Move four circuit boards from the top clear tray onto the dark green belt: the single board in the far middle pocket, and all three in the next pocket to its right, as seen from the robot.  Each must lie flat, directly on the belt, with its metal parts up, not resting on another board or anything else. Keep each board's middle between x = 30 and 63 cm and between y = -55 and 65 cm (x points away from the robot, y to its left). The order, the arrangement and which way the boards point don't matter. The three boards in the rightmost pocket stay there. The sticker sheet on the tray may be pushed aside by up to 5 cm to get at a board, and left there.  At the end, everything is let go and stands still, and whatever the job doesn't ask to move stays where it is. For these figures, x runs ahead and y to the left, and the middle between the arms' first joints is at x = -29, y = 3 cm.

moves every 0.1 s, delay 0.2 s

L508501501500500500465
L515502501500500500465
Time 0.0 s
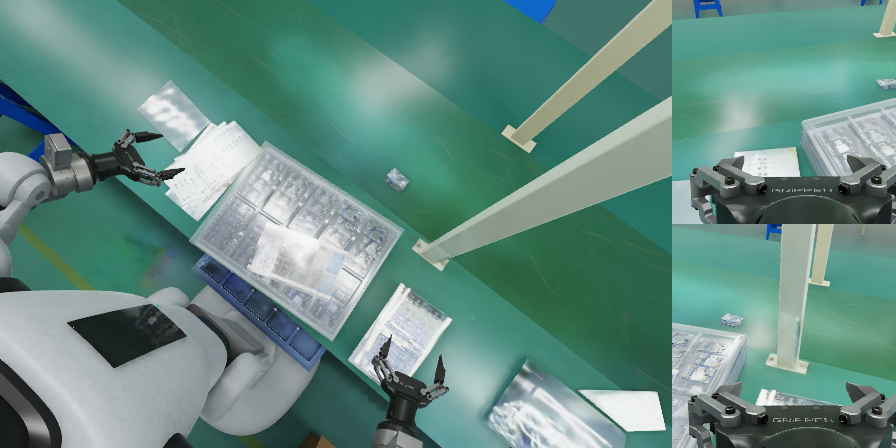C578 R545697229535557574592496460102e448656119 L412699334565560547560497420102e317648222

L528503500500501501475e493507524
L535505499499501502492e491510535
L544505495497501503500
L547505493497501504500
L552505488497502505500
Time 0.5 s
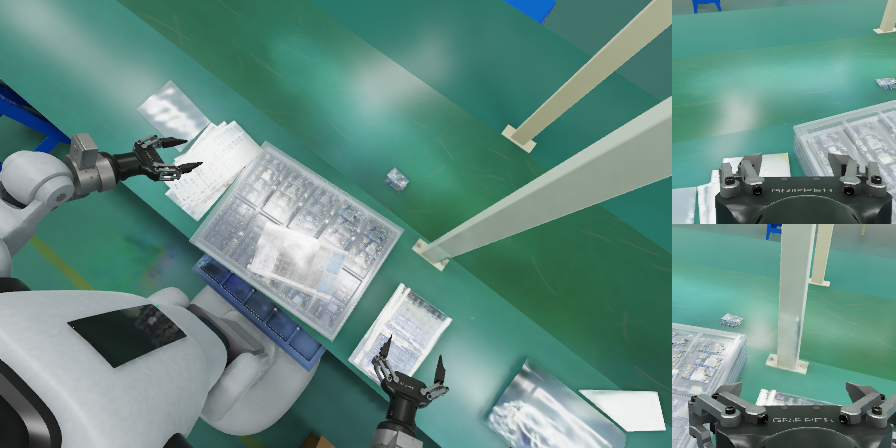C578 R545697229535557574592496460102e448656119 L423701334563563546561497421068e316651234

L551510484496502507500e494484622
L552511480495503508500e520497620
L551512478495503509500
L549512477495502509500
L549512475495502509500e570526567
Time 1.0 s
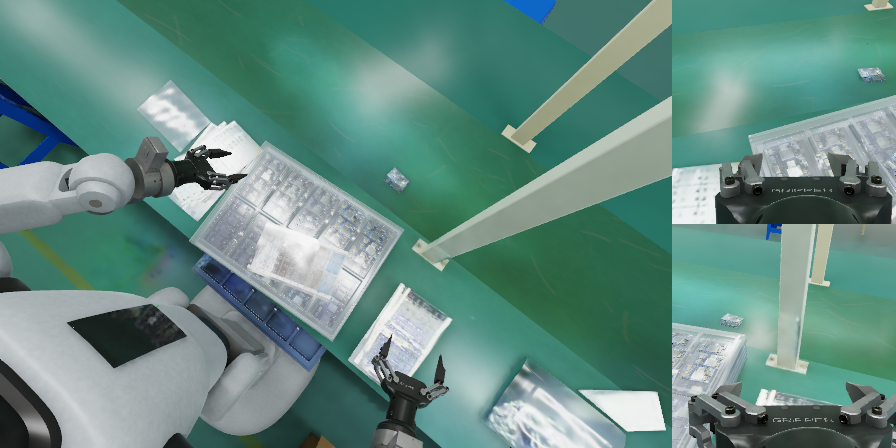C578 R545697229535557574592496460102e448656119 L449706327555573540561497421067e317651284

L547512474495501509500e576531548
L545513473495499508500
L543515471495497508500
L540516470494496509500e580492544
L535516472494495509500e581446576
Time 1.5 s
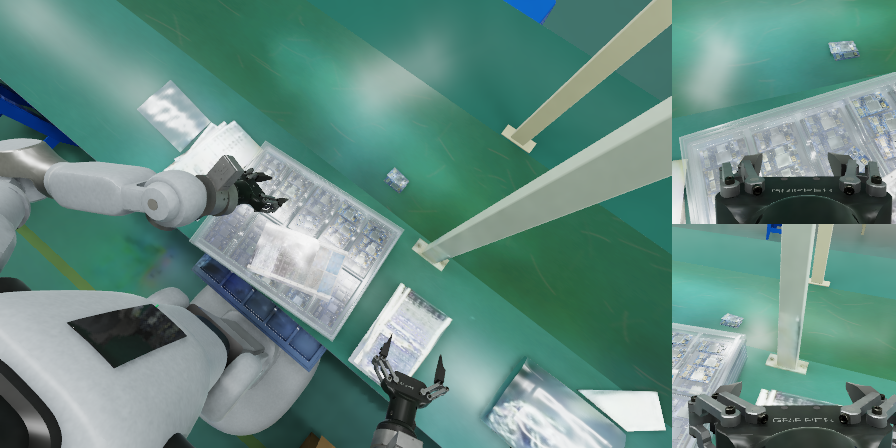C578 R545697229535557574592496460102e448656119 L472713313542585532562499422067e354666311

L529515484497494509500e580439562
L527516482497494508500
L525515481496494508500
L521514482495494507500e552481504
L520512487496493505500
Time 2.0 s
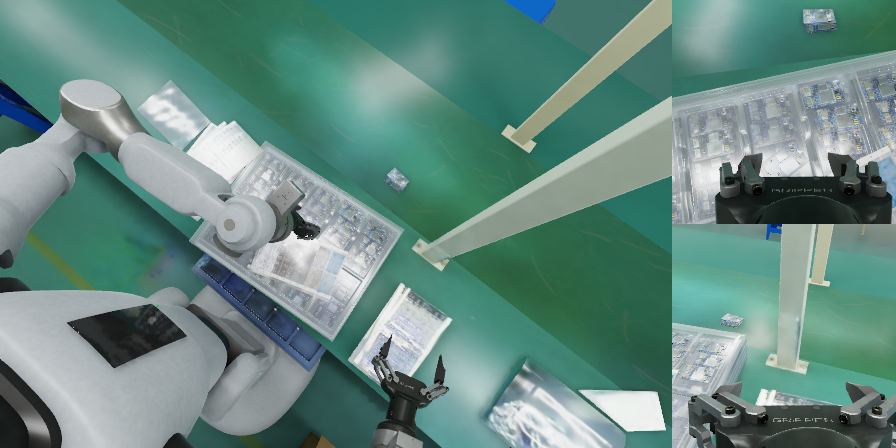C578 R545697229535557574592496460102e448656119 L489721297526593524570499428067e393653330

L516512487496493505500
L513512487496494505500e531491495
L511509493498495504500e525486499
L510507495498496502500
L506505496498497501500
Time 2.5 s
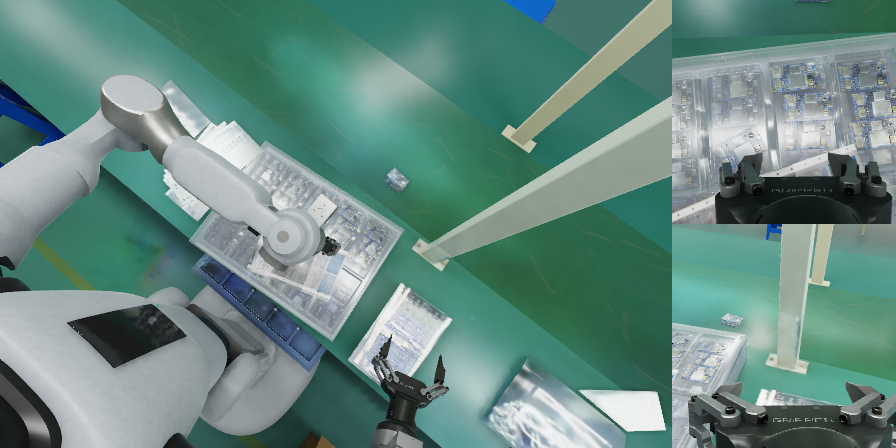C578 R545697229535557574592496460102e448656119 L497727288515597518577500437067e412648329

L503504497499497501500e513485503
L502501498e511484504
L502499503
hold
hold
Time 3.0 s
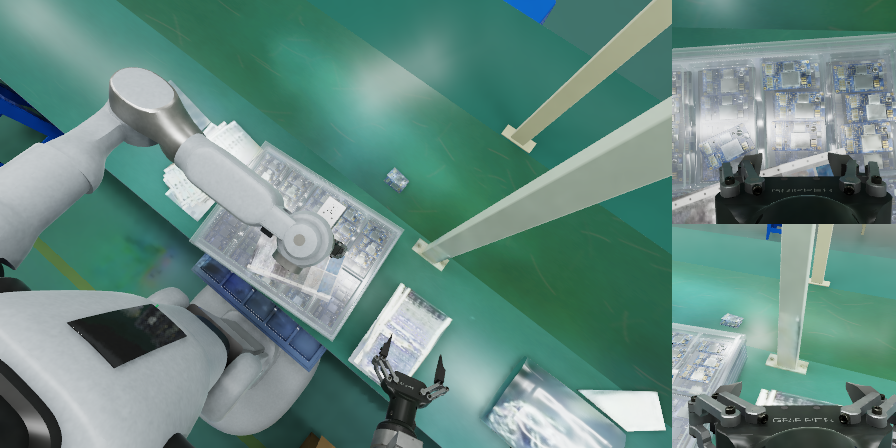C578 R545697229535557574592496460102e448656119 L500728286512598517580500440067e419643329

hold
L503503502
L505505504
L507511507e510486502
L509516508e512484502
L507515510
L502515505
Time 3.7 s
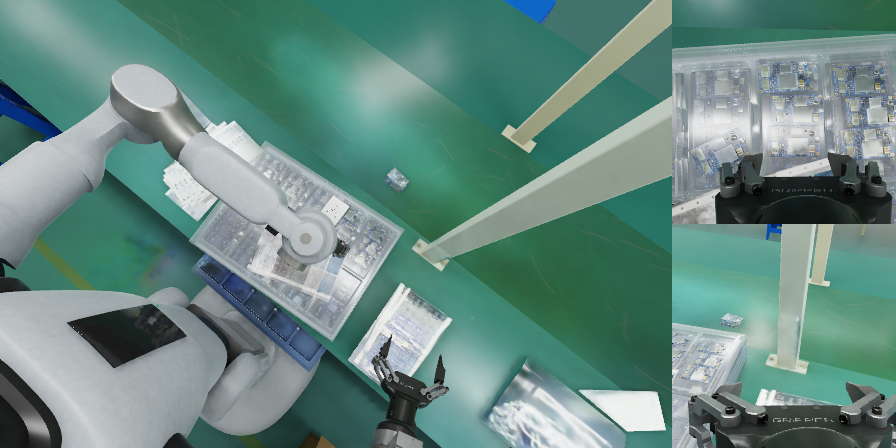C578 R545697229535557574592496460102e448656119 L502732287512598516580500440067e420641330

L500511501
L500508500e506493500
L500505499e507490501
L499505500
L498505500
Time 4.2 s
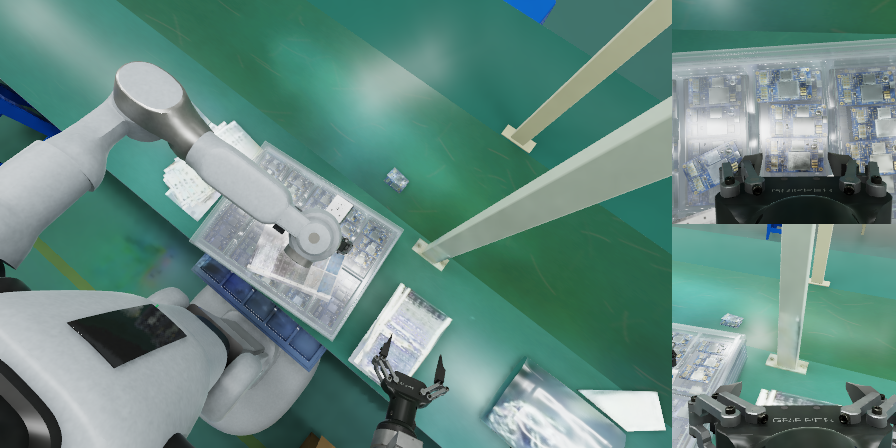C578 R545697229535557574592496460102e448656119 L504737289512598517580500440067e423639329

L498505500
L498505500
L498504500
L498504500
L498504500
L498504500
L498505500
L498501500500499501483
L498498500500499501483
L499499499499500500488
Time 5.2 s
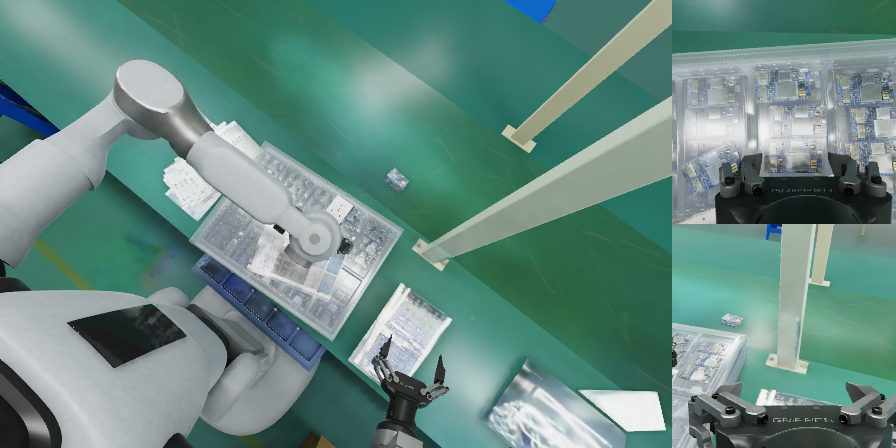C578 R545697229535557574592496460102e448656119 L504737290512598517580500440066e423637330

L500499498499500500492
L499493498500500500492e503491502
L499486499500500500492e503488503
L503479501
L503476503
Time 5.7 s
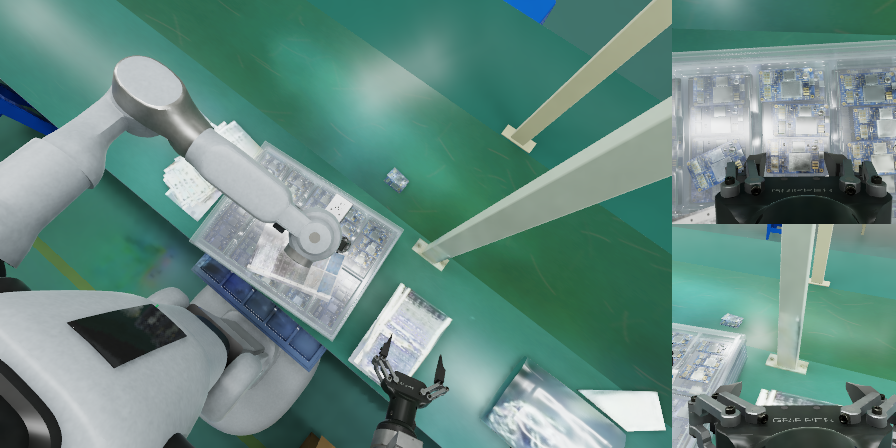C578 R545697229535557574592496460102e448656119 L503735290512598517581501441059e424635330

L502484503
L501495501
L498500500
hold
hold
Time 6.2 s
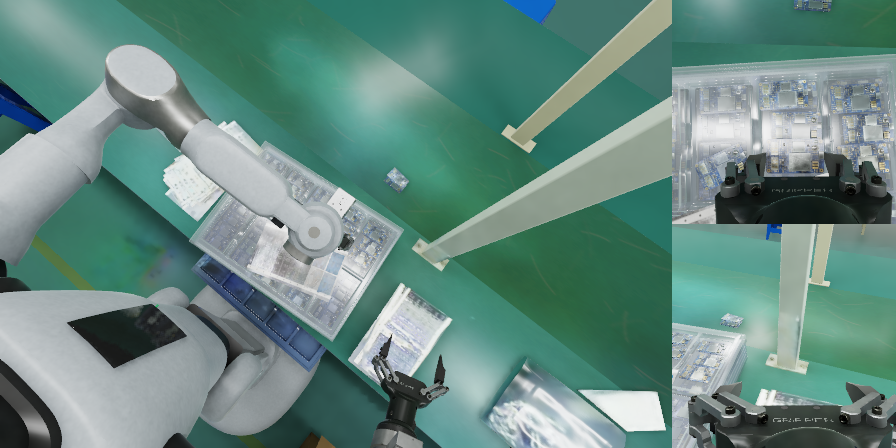C578 R545697229535557574592496460102e448656119 L504728290512598517581500441059e424631332

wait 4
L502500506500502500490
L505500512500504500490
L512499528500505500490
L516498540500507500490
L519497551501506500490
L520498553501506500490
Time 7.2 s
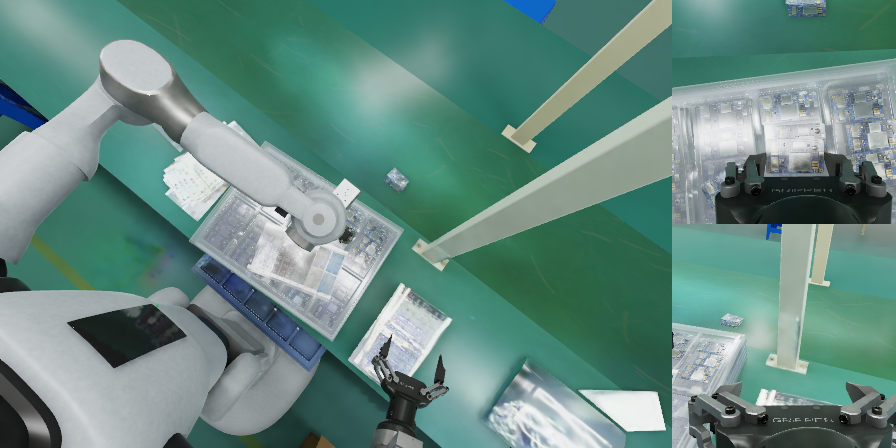C578 R545697229535557574592496460102e448656119 L506728296513598515575500434059e422630333

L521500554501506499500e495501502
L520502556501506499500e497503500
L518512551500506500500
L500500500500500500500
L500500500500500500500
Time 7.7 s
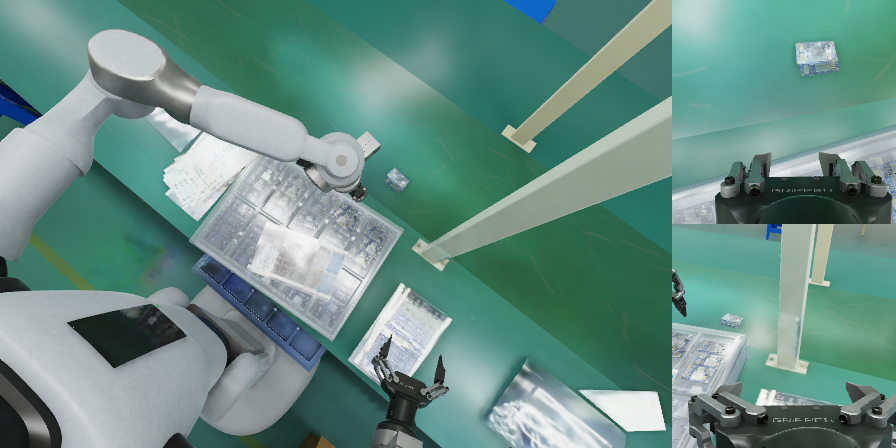C578 R545697229535557574592496460102e448656119 L516729322515598513565500424049e420628334

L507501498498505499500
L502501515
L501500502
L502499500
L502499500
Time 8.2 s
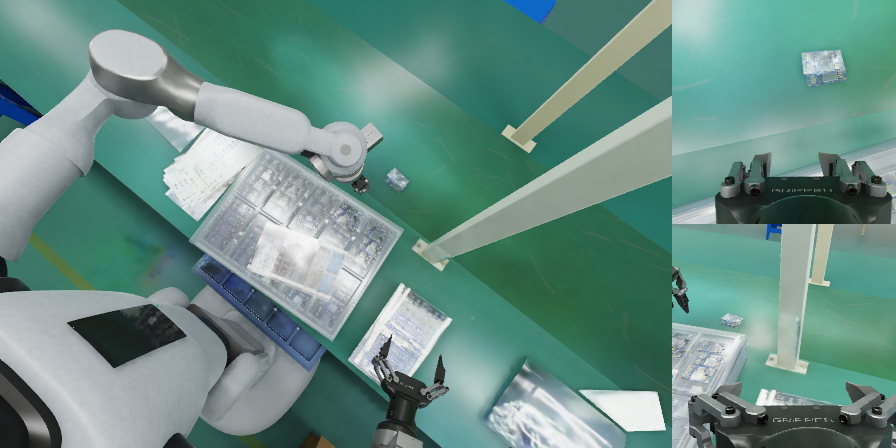C578 R545697229535557574592496460102e448656119 L517730324515598512564500423049e420628334

L502499499501504500494
L501499499501508500494
L500498497500512500500
L498498498500514500500e500481505
L497497499500514500500e501476505
L496496499501515500500
